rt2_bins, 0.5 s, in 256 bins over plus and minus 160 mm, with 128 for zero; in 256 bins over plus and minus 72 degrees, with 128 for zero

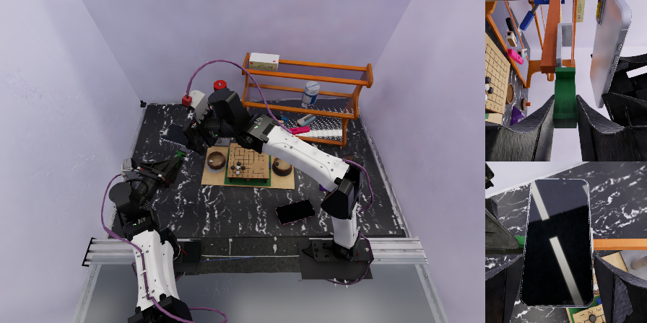R 295 189 307, 31 87 -38, 93 -36 -7, 73. L 245 255 245, 93 -37 2, -2 0 100, 20. Camera -117 18 845, 51 3 -86, 0 -100 -4

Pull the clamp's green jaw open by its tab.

0 125 128 117 126 127 129 167 126 128 129 128 128 128 255
